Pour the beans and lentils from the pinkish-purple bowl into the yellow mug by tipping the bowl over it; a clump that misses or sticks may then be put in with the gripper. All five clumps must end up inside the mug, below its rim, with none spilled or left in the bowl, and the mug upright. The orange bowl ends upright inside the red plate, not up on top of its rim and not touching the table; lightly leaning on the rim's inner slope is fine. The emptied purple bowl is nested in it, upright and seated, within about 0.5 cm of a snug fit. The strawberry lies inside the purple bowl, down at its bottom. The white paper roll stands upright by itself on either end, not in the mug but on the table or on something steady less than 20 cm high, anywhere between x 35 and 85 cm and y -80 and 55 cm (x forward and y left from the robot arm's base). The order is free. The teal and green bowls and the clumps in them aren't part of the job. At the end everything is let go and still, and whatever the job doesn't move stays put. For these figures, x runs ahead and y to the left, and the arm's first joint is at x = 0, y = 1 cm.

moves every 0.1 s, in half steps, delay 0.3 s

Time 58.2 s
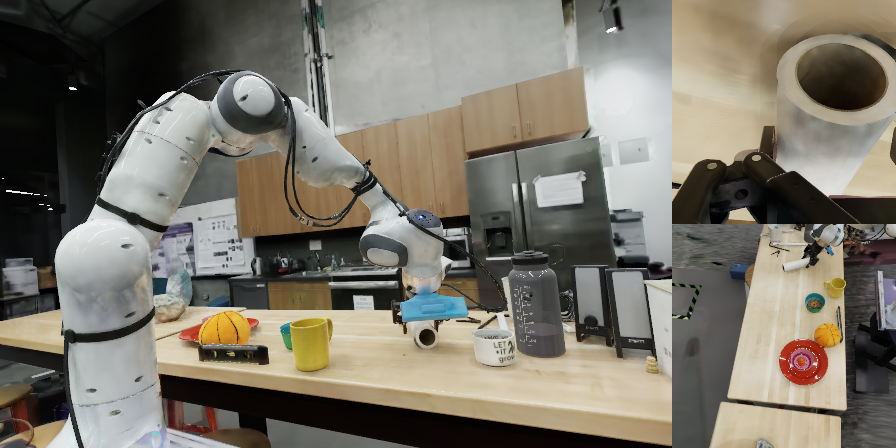C497 R548563474503583555400498509074e461435410

R510516503497502498460
R507516500497502498460
R504516501497502498460
R503516500497502500460
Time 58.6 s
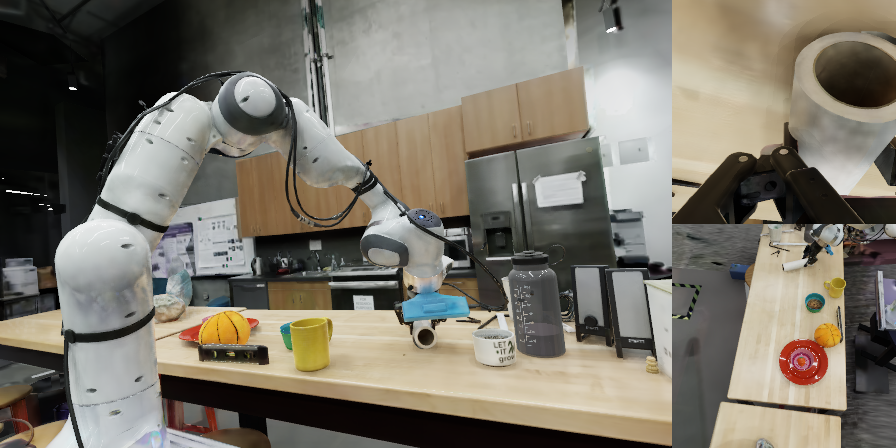C497 R549563474504583555400499509050e461436411

R501516498
R500516497
R500516497
R500516497
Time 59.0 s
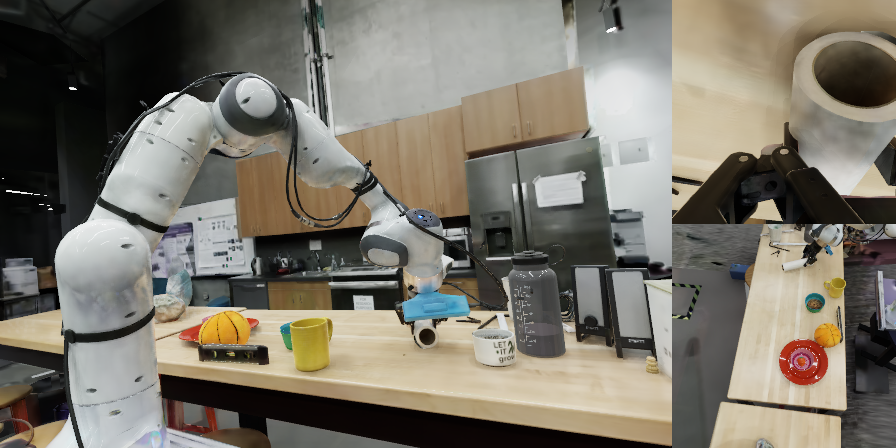C497 R550563475506583555400500510050e461436411

R500498497
R500480497
R499448494
R499414494
R495400494
R487396493
R480418493
R474446488500500507490
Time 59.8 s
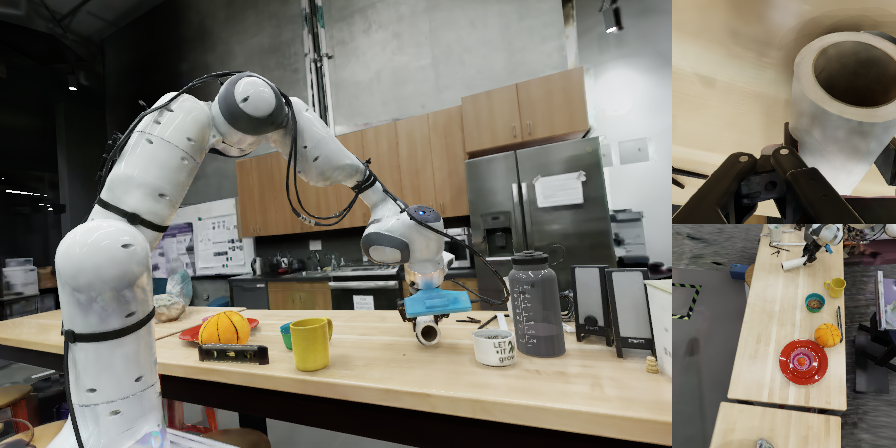C497 R552560475507584554400502510050e460435411

R471468486499500509490
R467480484499500509490
R466482485499500509490
R468480487499500509490
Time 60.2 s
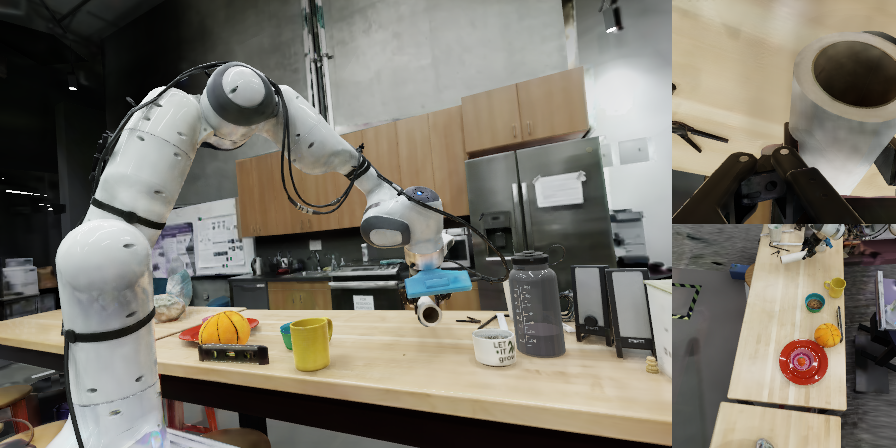C497 R554550476509583555401504510050e457432409

R474480488500500507490
R481480492
R489486495
R494496498
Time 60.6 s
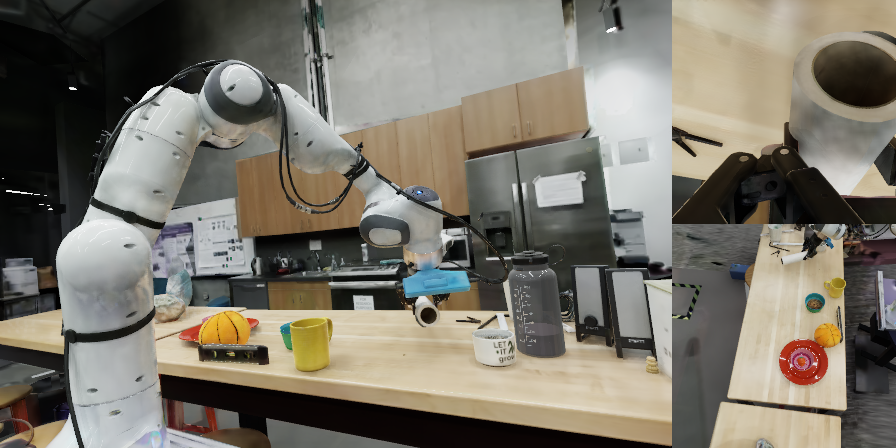C497 R552550475507584554401502510050e456431408

hold
R502506501
R505506504
R508504503
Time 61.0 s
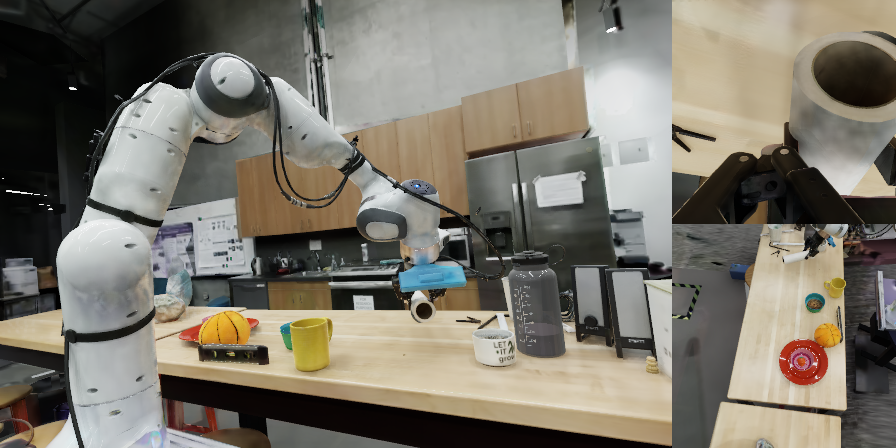C497 R550547474506584555401500510050e454429407

R508504503
R508504503
R508504503
R508504503
R508504503
R506494499484496501490
R502484497469490502490
R496472495452486502490
R492462497443484503490
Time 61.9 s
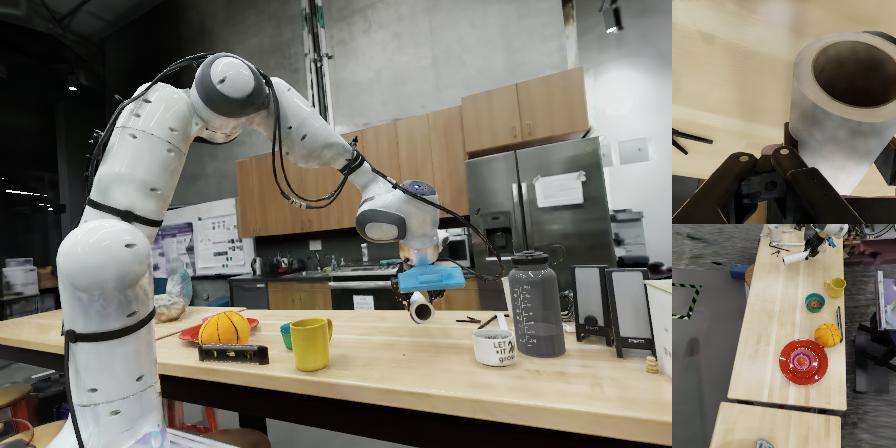C497 R549548474505584554400500510050e454429407

R488456496439484503490
R489454492436486503490
R492454487434486502490
R495458486434486499490
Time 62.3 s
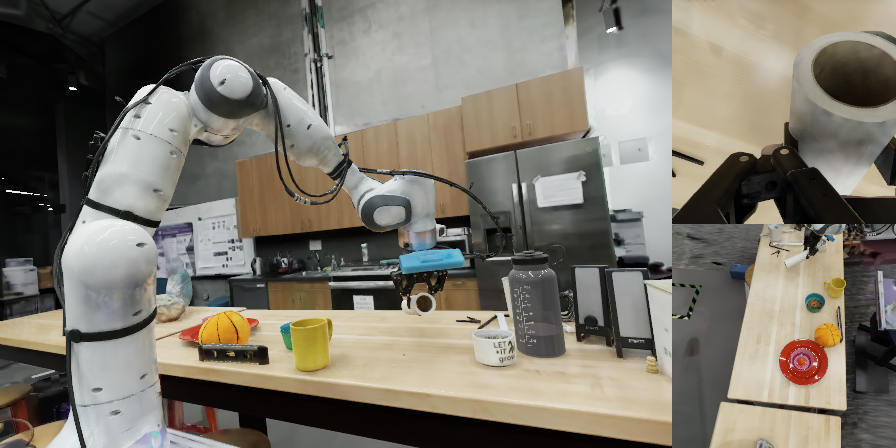C497 R549545472501595532400501502050e452429410

R498462486432486498490
R501464488432486495490
R501462491430484494490
R503460492430484491490
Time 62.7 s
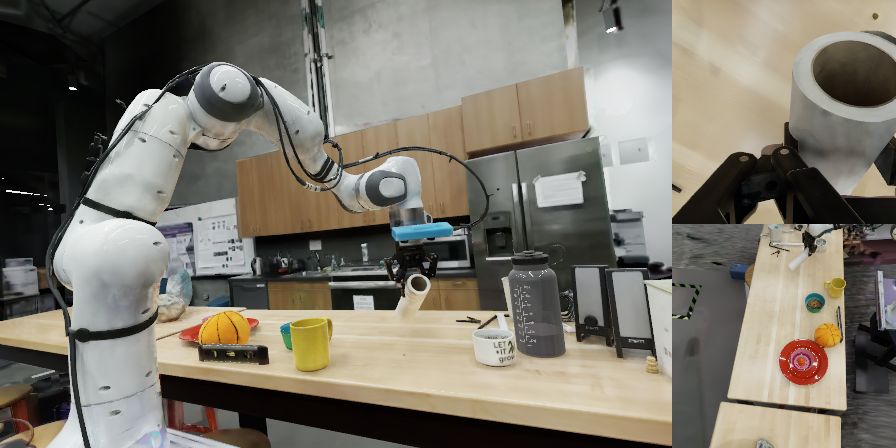C497 R546539470499600503400499494050e449429414

R502458494431484490490
R502456494432484488490
R501458496432484488490
R501460496432484488490
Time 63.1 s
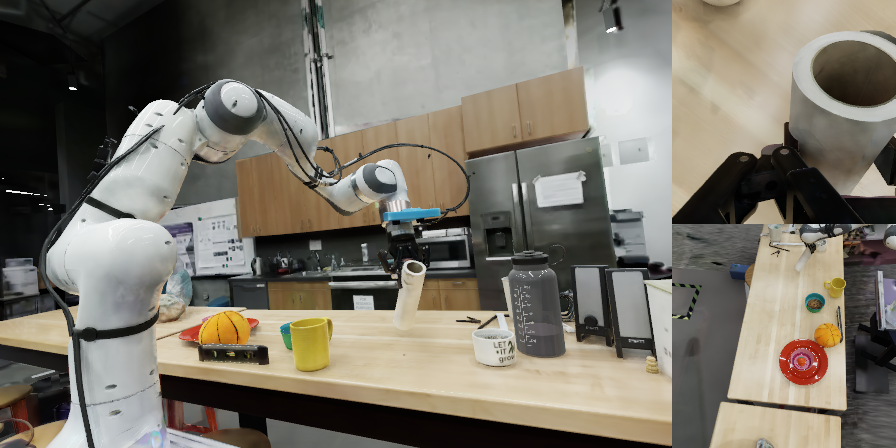C497 R544532467504593464401498484050e448434424

R501476496433484486490
R501492498435484485490
R503522502452488488490
R505544504471494492490
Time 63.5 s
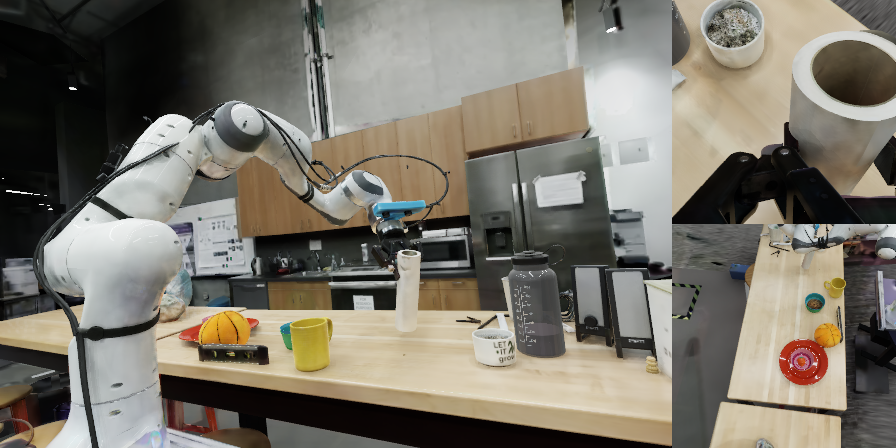C497 R543525465515575436403497475050e446441433

R506548502486498495490
R506540499
R507532500
R505530506
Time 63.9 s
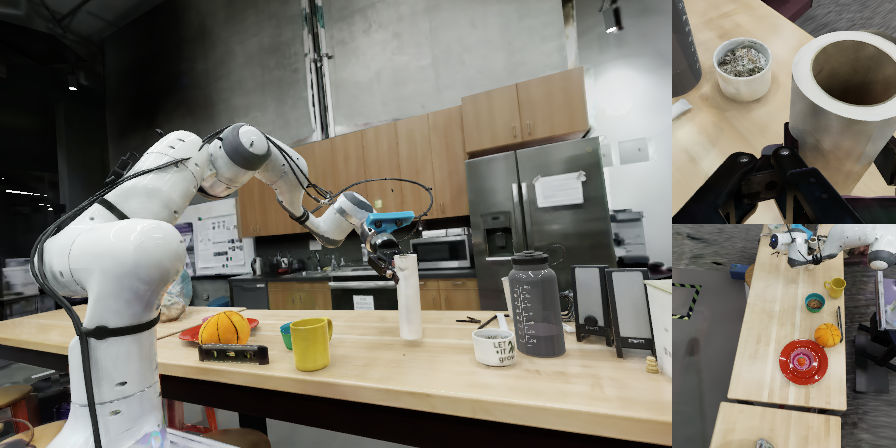C497 R542528465523558422405497469050e445448441

R506524509
R506518509
R506516509
R506516509
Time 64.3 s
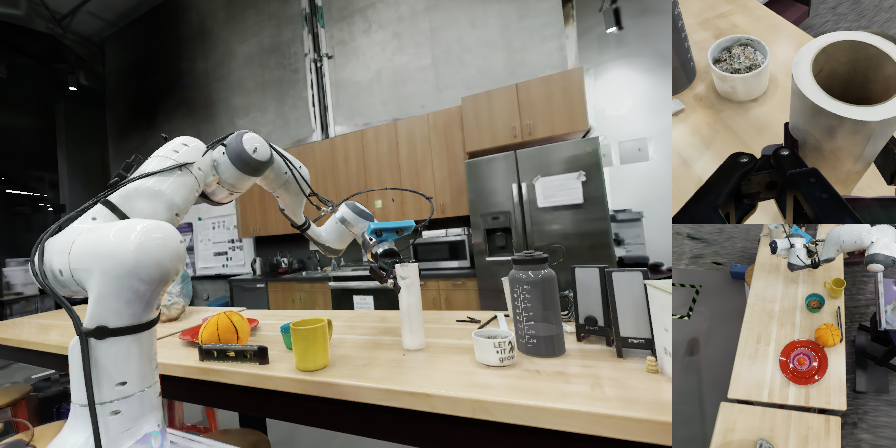C497 R542533464523554419405497470049e446452443

R506516509
R506516509
R504514508
R504514505
R500514503
R500514503
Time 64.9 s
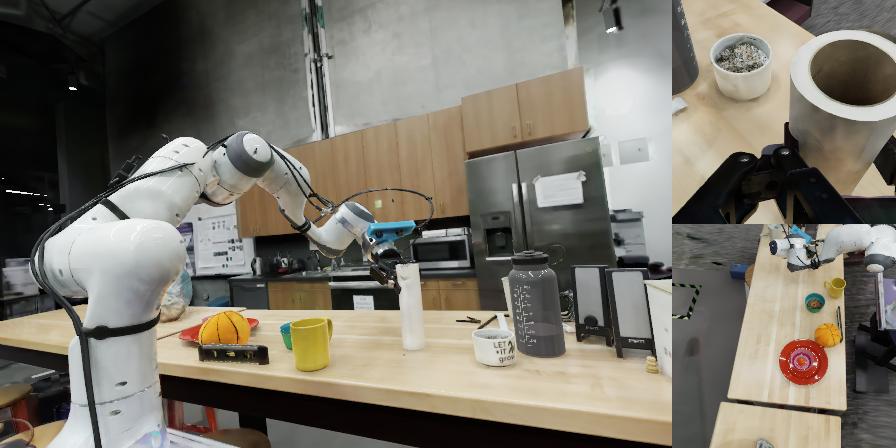C497 R543533464524554420405497470049e446452443

R500514503
R500514503
R500514503
R500514503
R500514503
R500514503
R500514503
R500514503503500502535
R500514503503500502535
R500514503503500502535
R496508499502502504529
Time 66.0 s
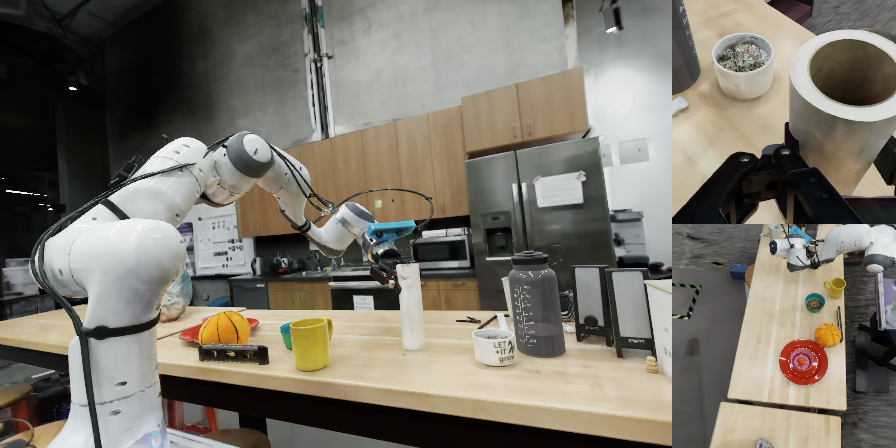C497 R543533464524554420405497469049e446452443

R493496500500504503520
R492488501502502501512
R492484501
R491486499
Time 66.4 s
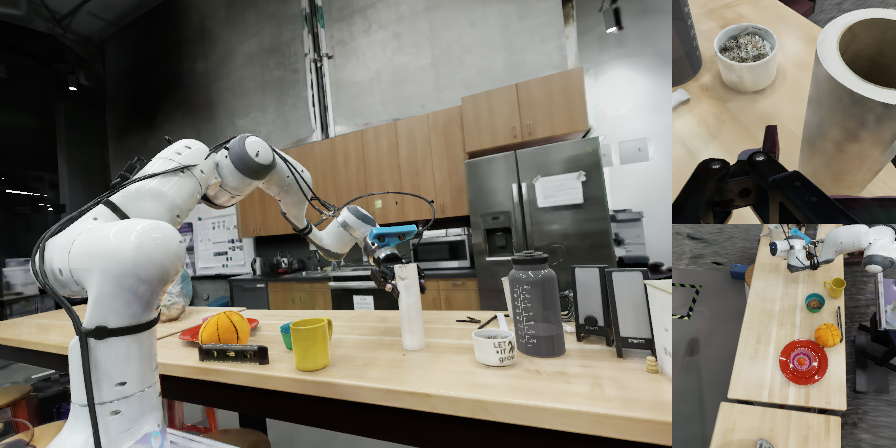C497 R544537465524555420405497469076e446454444

R491488496
R490490493
R492492494
R494496495
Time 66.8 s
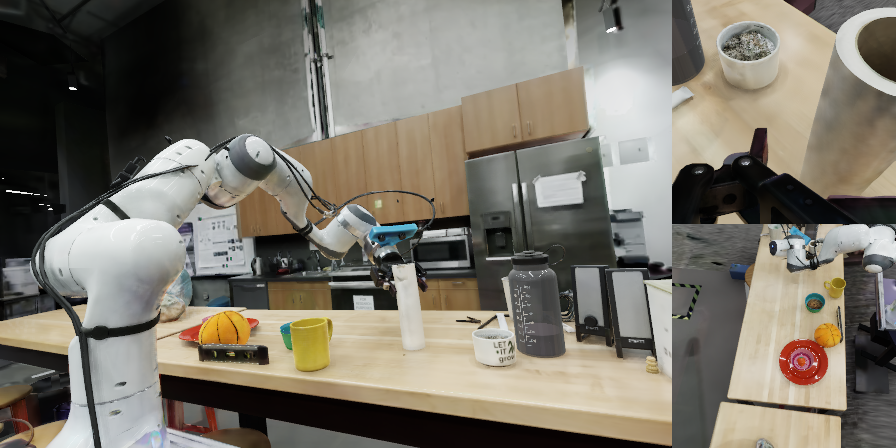C497 R544536465524556421405498469084e447454443

R495500496
R496502495
R493484513
R489466529
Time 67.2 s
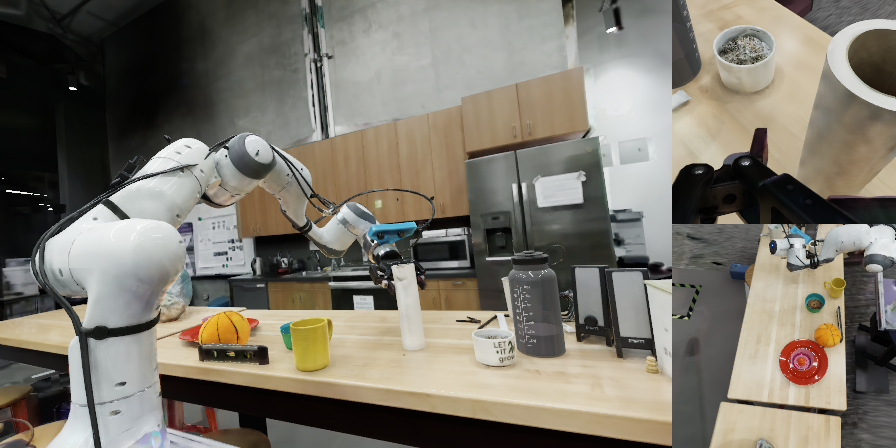C497 R544535465524556421405497470084e446453443

R481432560
R477404590
R479404594
R487418587
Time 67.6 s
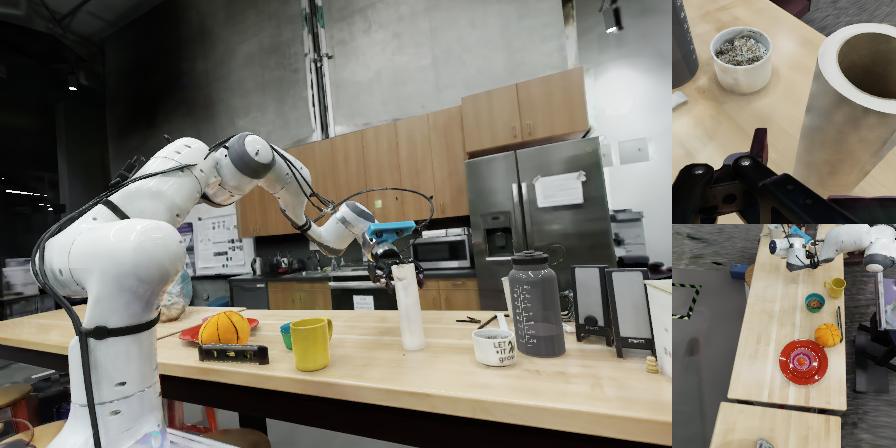C497 R542533466523556420405497470084e446453443

R501458560
R511492535
R518512520494498501500
R518516513494498501500
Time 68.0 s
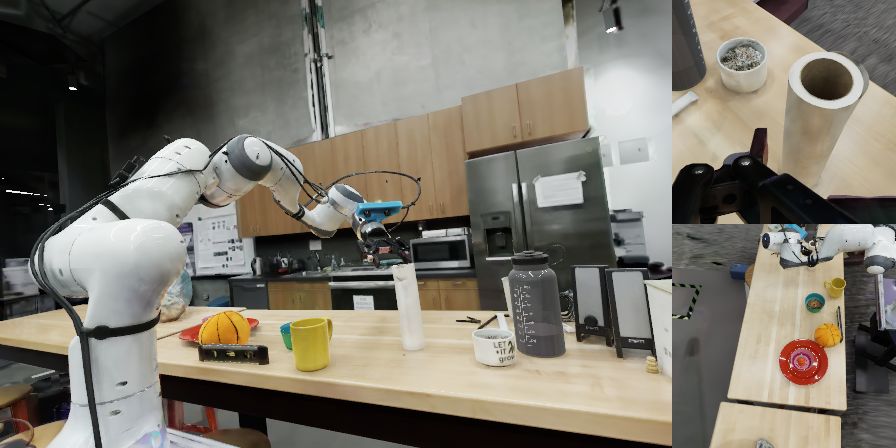C497 R537519476523557421404498471084e445453444

R517514510
R516508512
R513504512
R509500511
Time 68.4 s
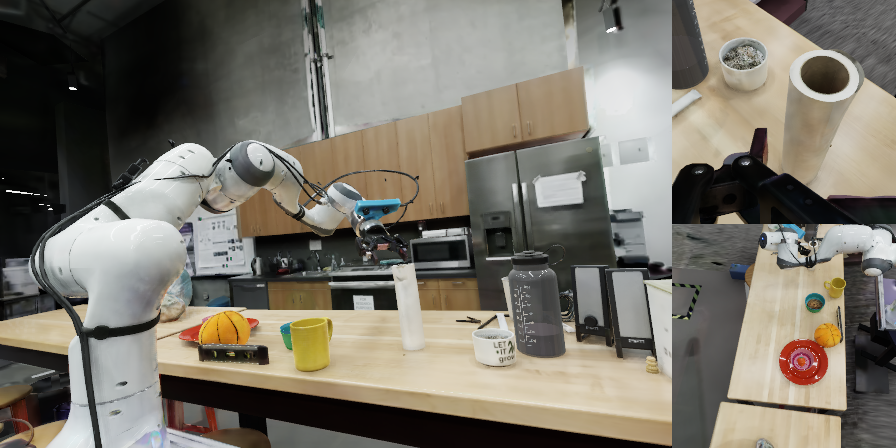C497 R537517479522557421404497471084e446457446

R506496509
R501494506
R499494502
R498496499
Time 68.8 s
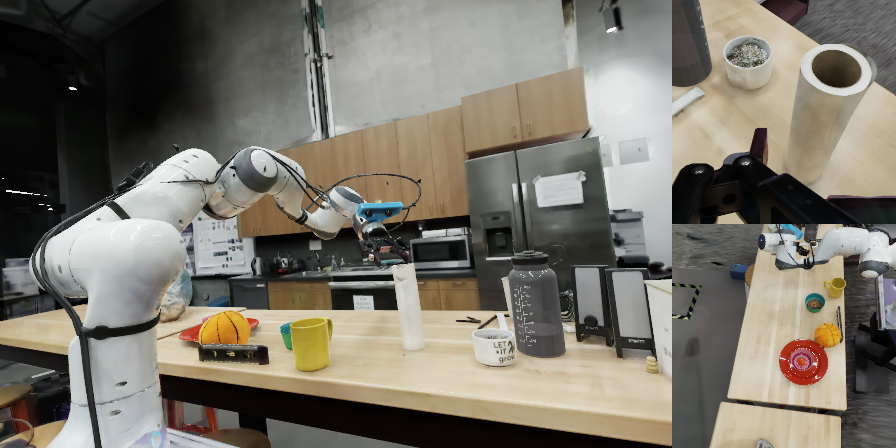C497 R538518480523556420405496470084e447460447

hold
R497500498
R497500498
R497500498
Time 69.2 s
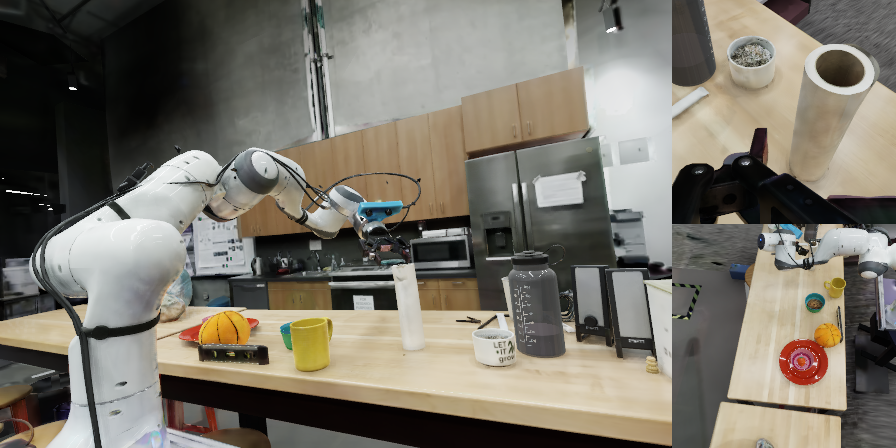C497 R539518481523556420405497470084e447461447

R497500498
R497500498
R497500498
R498500496
R498500496
R498500496
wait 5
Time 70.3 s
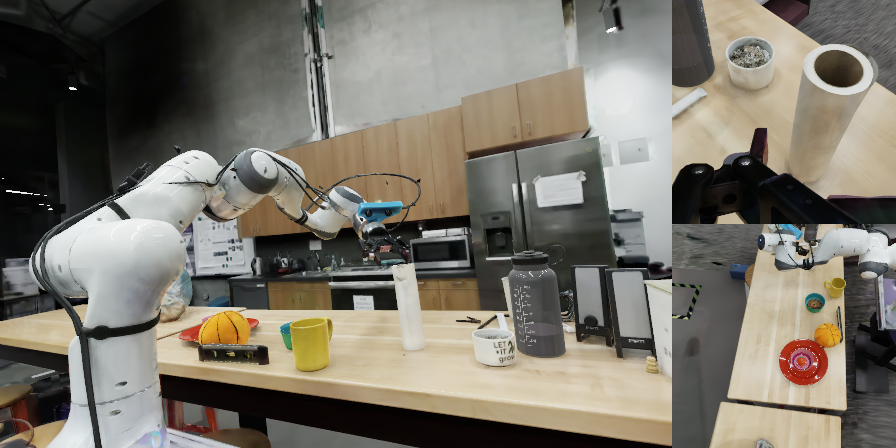C497 R539518481523555420405496470084e447461448

hold
hold
hold
R502504501
R503504502
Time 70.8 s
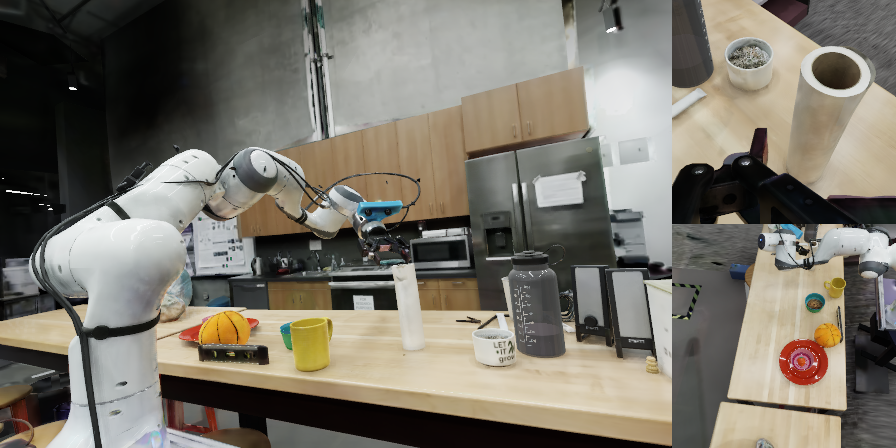C497 R538517480523556420405496470084e447460447

R503502502
R503502502
R503502502
R503502502
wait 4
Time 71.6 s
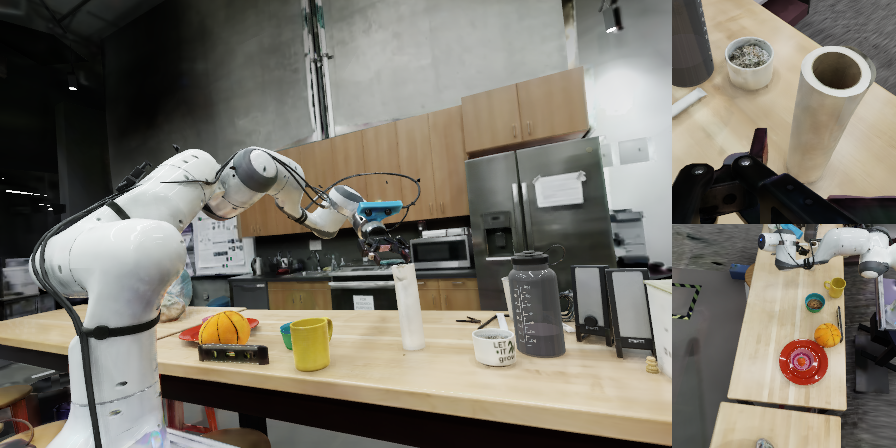C497 R538517480523556420405496470084e447460447

hold
hold
hold
hold
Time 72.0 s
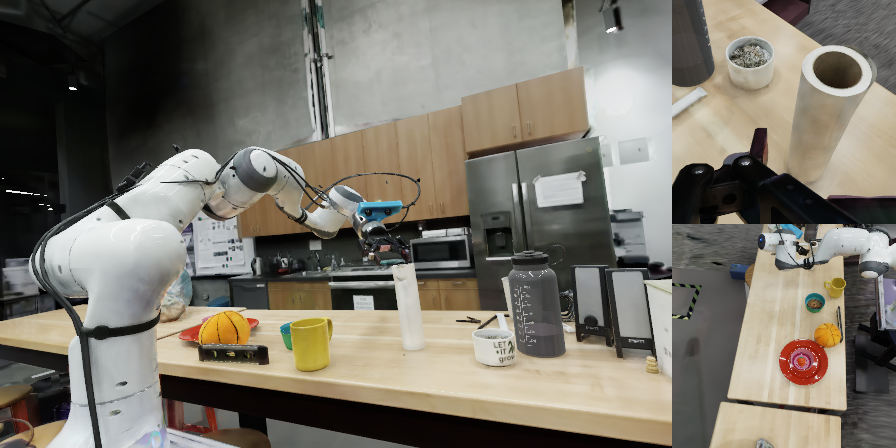C497 R538518481523556420405496470084e447460447

hold
hold
hold
hold
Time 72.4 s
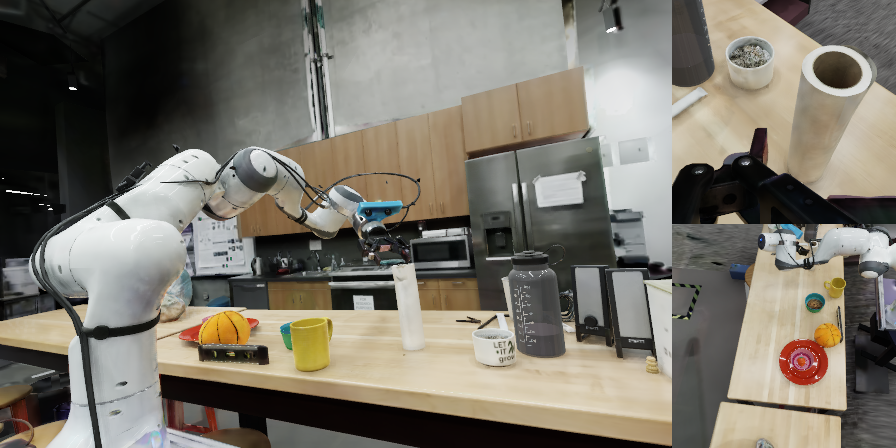C497 R538518481523556420405496470084e447460447

done
